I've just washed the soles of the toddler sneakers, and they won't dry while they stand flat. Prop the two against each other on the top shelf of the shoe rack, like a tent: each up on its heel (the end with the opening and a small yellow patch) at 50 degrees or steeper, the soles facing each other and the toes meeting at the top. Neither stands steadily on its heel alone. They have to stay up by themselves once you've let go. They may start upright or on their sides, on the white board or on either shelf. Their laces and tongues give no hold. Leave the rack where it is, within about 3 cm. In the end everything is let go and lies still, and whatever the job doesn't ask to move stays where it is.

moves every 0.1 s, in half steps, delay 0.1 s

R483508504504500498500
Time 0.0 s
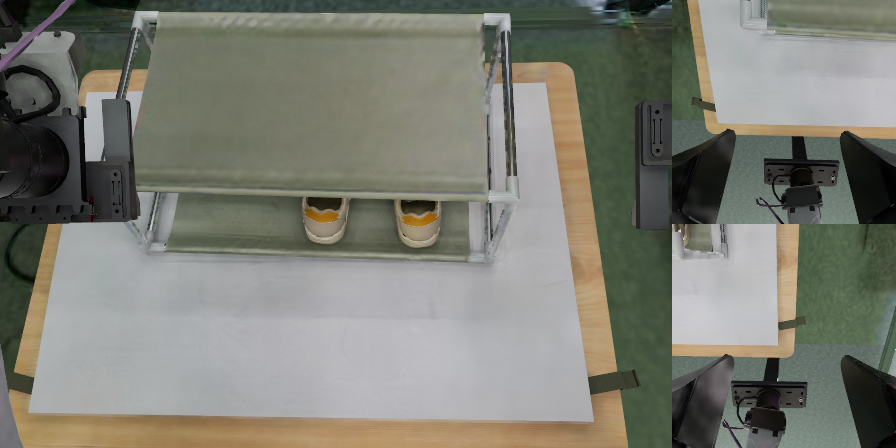C564 R568638322502588547600499499087 L432637326500589546600501498087

R467516508510500499500
R444528512516500498500
R436524515525504497500
R435522521533508496500
R438522529537510496500
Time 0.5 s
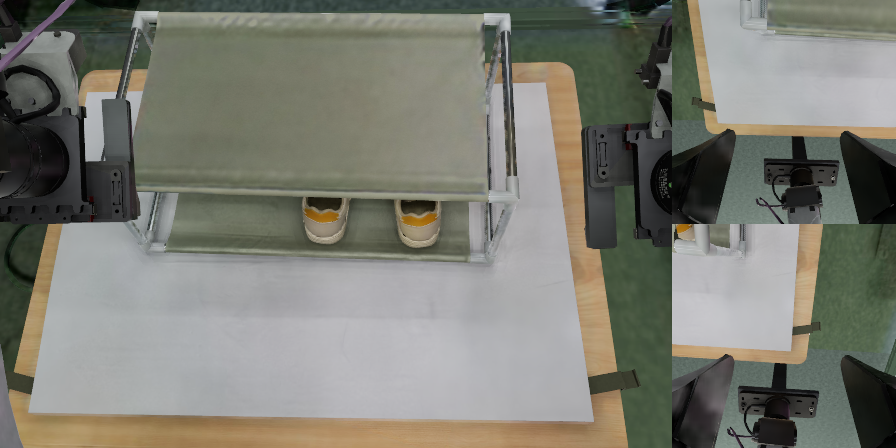C564 R555646322498586551600500504087 L432637326500589546600501498087

R458514530531512495500
R460514534533514496500
R456518537535514496500
R457520529532512498500
R452516531534512498500
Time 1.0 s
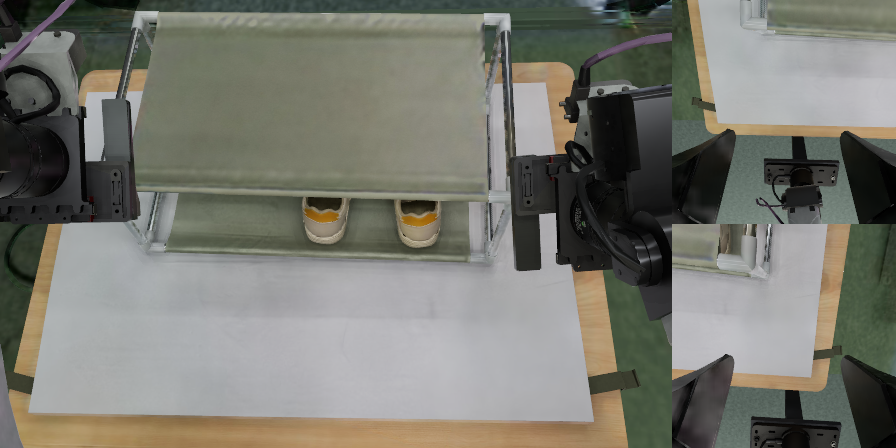C564 R543656323499580560600497505087 L432637326500589546600501498087

R450514537538514498500
R444516534538514498500
R444516536540514500500
R443514538542516501500
R441510538544514503500
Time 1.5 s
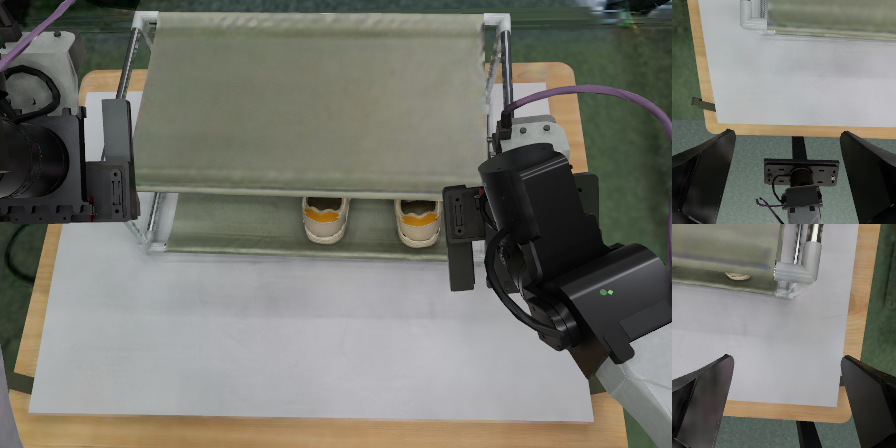C564 R529665325500571571600494506087 L432637326500589546600501498087

R438510537546514503500
R437510541546514505500
R445510540540514504500
R445514542540514506500
R443518540540514506500
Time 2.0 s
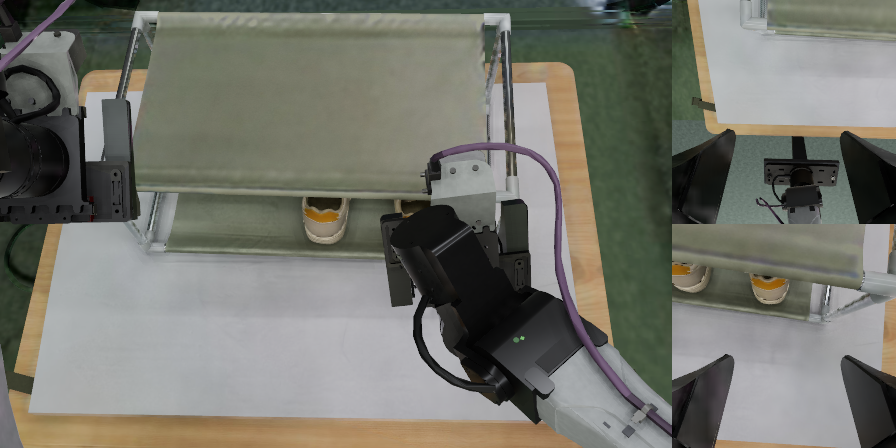C564 R516673328500557582600492505087 L432637326500589546600501498087

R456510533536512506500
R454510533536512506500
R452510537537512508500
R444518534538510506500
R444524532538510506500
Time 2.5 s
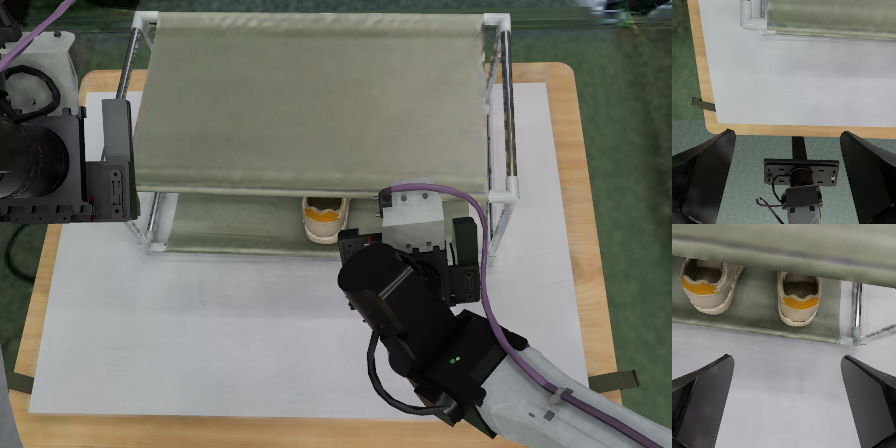C564 R506680332500545589600491505087 L432637326500589546600501498087

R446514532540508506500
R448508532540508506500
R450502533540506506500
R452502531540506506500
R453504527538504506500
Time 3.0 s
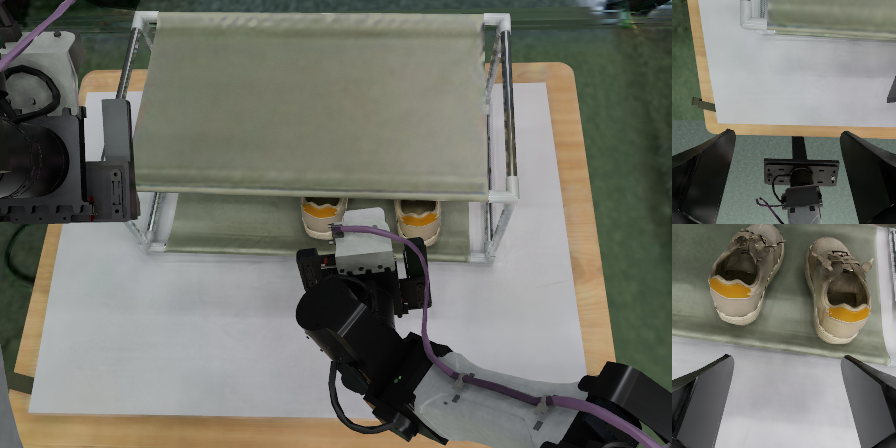C564 R493691336498529596600491504087 L432637326500589546600501498087

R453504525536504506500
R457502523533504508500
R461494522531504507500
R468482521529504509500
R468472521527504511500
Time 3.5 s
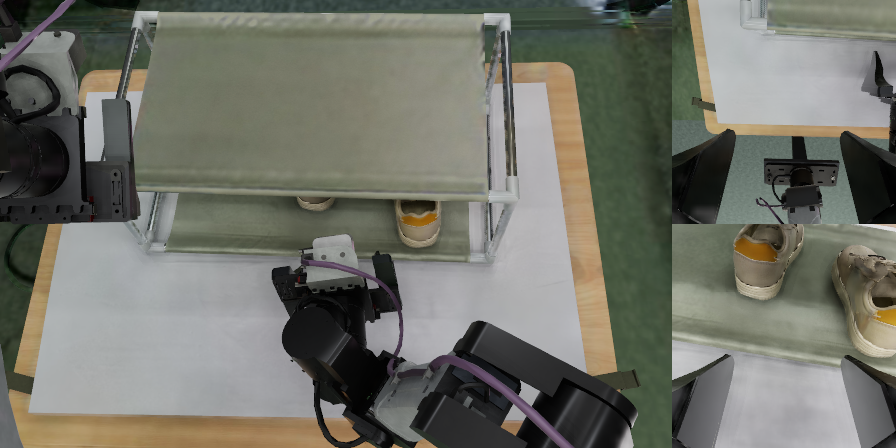C564 R485699339496517599599489506087 L432637326500589546600501498087

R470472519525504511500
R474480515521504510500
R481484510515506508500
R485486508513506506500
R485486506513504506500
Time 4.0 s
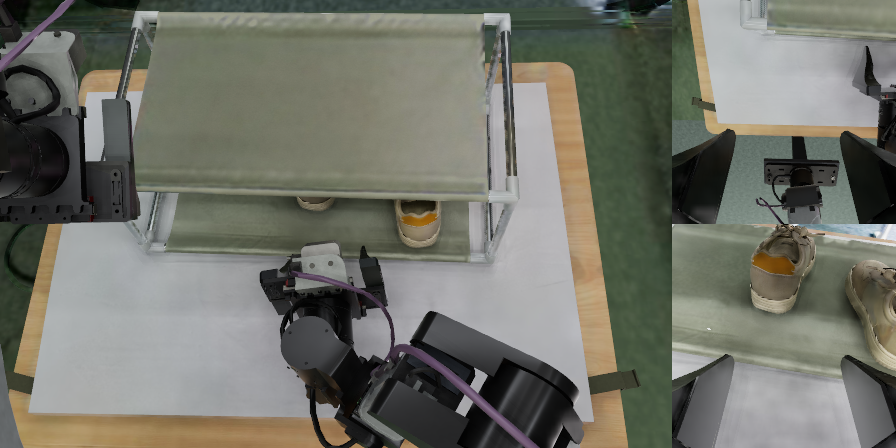C564 R481699341495508600599492506087 L432637326500589546600501498087

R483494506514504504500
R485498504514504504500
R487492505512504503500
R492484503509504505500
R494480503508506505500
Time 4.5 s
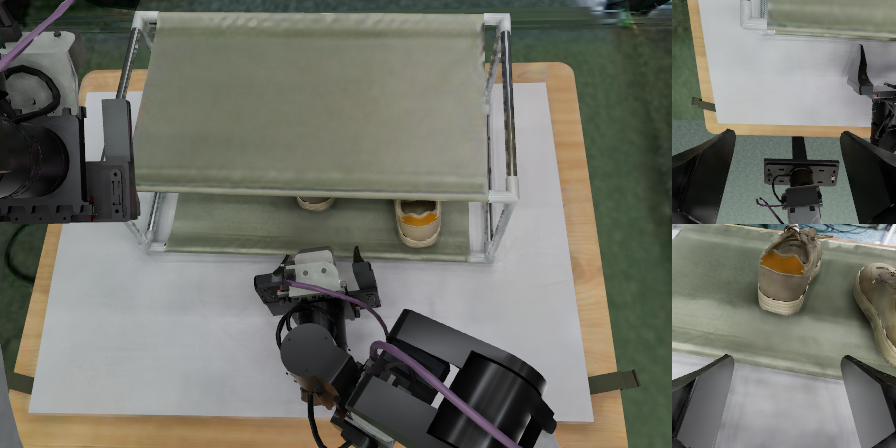C564 R479701341494504600599491506087 L432637326500589546600501498087

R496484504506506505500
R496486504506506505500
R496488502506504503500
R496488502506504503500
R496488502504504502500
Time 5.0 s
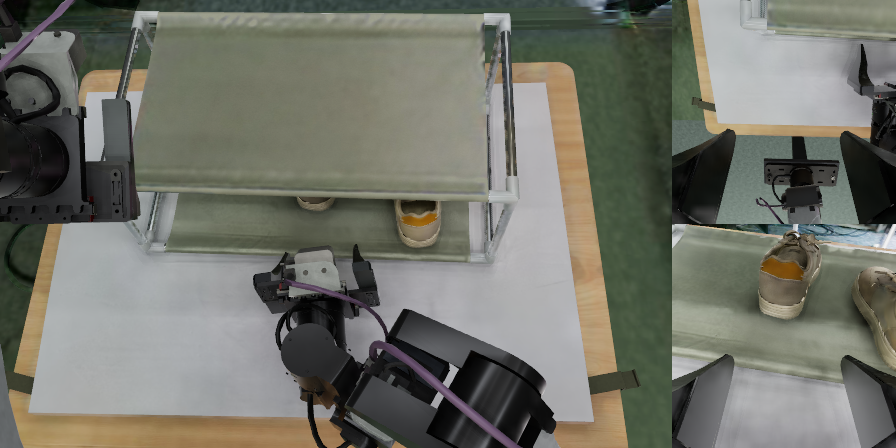C564 R479700341494503600600492506087 L432637326500589546600501498087

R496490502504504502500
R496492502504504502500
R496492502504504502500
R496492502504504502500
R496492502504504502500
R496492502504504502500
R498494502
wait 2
